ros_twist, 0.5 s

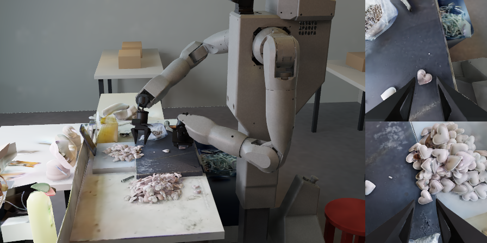R 543 -214 24, 11 47 -88, 96 -29 -3, 45. L 335 -158 17, -5 -59 -81, -99 12 -3, 46. Camera 534 1803 865, -9 -93 -34, -99 10 0

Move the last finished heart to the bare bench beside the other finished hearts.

right_twist: {linear: {x: 0.001, y: 0.010, z: -0.021}, angular: {x: 0.00, y: 0.00, z: 0.00}}
right_gripper: {position: 0.046}
left_twist: {linear: {x: 0.000, y: -0.014, z: -0.016}, angular: {x: 0.00, y: 0.00, z: -0.01}}
left_gripper: {position: 0.047}
